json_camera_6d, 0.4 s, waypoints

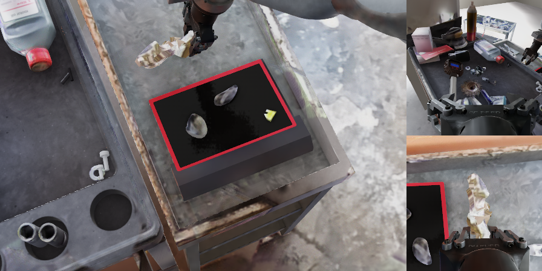R -29 -178 1115, -23 32 92, -27 -93 25, 34. L -462 97 696, 19 -55 81, 98 18 -11, 102. Camera 865, 0 -32 -95
{"right": {"position": [-0.029, -0.178, 1.115], "rotation": [-0.935, 0.190, -0.301, -0.270, -0.930, 0.250], "gripper": 0.034}, "left": {"position": [-0.462, 0.097, 0.696], "rotation": [0.084, -0.816, -0.572, 0.978, 0.178, -0.111], "gripper": 0.102}}

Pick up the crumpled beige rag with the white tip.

{"right": {"position": [-0.034, -0.190, 1.139], "rotation": [-0.934, 0.203, -0.294, -0.281, -0.927, 0.251], "gripper": 0.000}, "left": {"position": [-0.462, 0.097, 0.696], "rotation": [0.084, -0.816, -0.572, 0.978, 0.178, -0.111], "gripper": 0.102}}
